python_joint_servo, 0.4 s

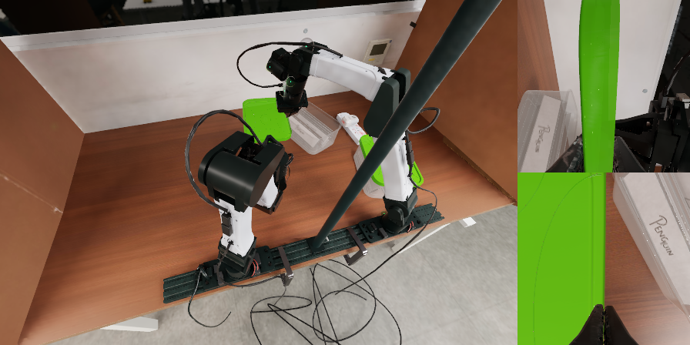R joints 30 125 125 -75 13 39, 433 -43 182, 33 -6 -94, -17 -98 1, 1. L joints -44 96 17 78 -32 -90, 329 60 170, 98 -19 -1, 2 1 100, 14. Camera -168 234 667, 59 -16 -79, -26 -96 0
right.servo_j([0.520, 2.176, 2.176, -1.317, 0.228, 0.673])
right.gripper.move(0.001)
left.servo_j([-0.764, 1.670, 0.299, 1.362, -0.563, -1.575])
left.gripper.move(0.014)

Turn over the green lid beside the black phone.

right.servo_j([0.516, 2.181, 2.189, -1.325, 0.219, 0.663])
right.gripper.move(0.024)
left.servo_j([-0.765, 1.665, 0.295, 1.356, -0.565, -1.571])
left.gripper.move(0.000)
